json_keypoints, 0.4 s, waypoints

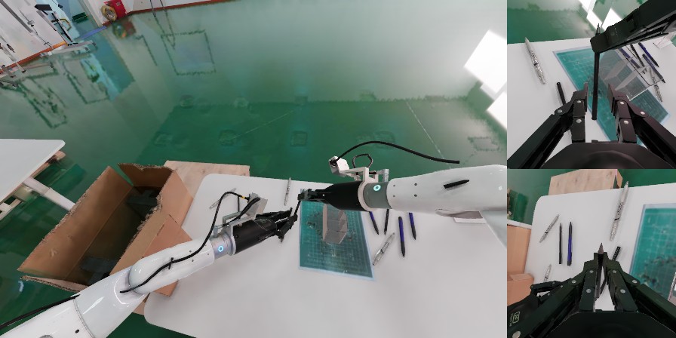R 578 21 138, 33 62 -72, 25 -79 -56, 7. L 517 49 111, 66 -61 -44, -48 -80 36, 28. Camera 215 21 707, 61 26 -75, 25 -96 -12
{"right": {"points": [538.7, -52.7, 224.0, 574.5, 32.2, 145.8, 581.5, 10.6, 130.4]}, "left": {"points": [437.9, 122.1, 163.8, 505.7, 30.5, 119.3, 528.8, 68.5, 102.0]}}

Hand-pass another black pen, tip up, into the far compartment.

{"right": {"points": [544.9, -85.1, 248.5, 594.4, -1.3, 177.5, 603.5, -16.7, 168.5]}, "left": {"points": [470.2, 135.8, 176.9, 523.8, 51.3, 106.4, 543.4, 92.1, 89.0]}}
